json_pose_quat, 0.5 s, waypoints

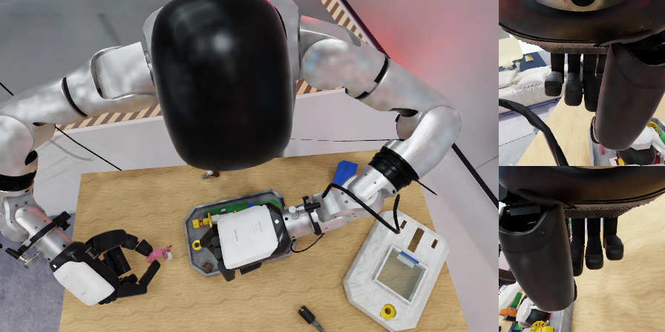R 198 -193 256, -34 72 -61, 93 35 -10, 15, tips 5 98 210, -9 158 198, -14 78 131, -32 80 122, -51 87 115. L 211 -32 289, -20 -18 -96, 6 98 -19, 29, tips -57 -96 195, -71 -171 185, -50 -79 119, -66 -79 108, -83 -84 96. Camera 295 -6 895, -39 5 -92, 13 99 0
{"right": {"position": [0.198, -0.193, 0.256], "rotation": [0.389, -0.526, -0.725, -0.214], "gripper": 0.015, "thumb": [0.005, 0.098, 0.210], "index": [-0.009, 0.158, 0.198], "middle": [-0.014, 0.078, 0.131], "ring": [-0.032, 0.080, 0.122], "little": [-0.051, 0.087, 0.115]}, "left": {"position": [0.211, -0.032, 0.289], "rotation": [0.095, -0.037, -0.990, 0.093], "gripper": 0.029, "thumb": [-0.057, -0.096, 0.195], "index": [-0.071, -0.171, 0.185], "middle": [-0.050, -0.079, 0.119], "ring": [-0.066, -0.079, 0.108], "little": [-0.083, -0.084, 0.096]}}

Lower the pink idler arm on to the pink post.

{"right": {"position": [0.218, -0.148, 0.273], "rotation": [0.387, -0.424, -0.818, -0.033], "gripper": 0.000}, "left": {"position": [0.200, -0.055, 0.311], "rotation": [-0.050, -0.128, -0.973, 0.185], "gripper": 0.038, "thumb": [-0.058, -0.096, 0.195], "index": [-0.070, -0.170, 0.185]}}
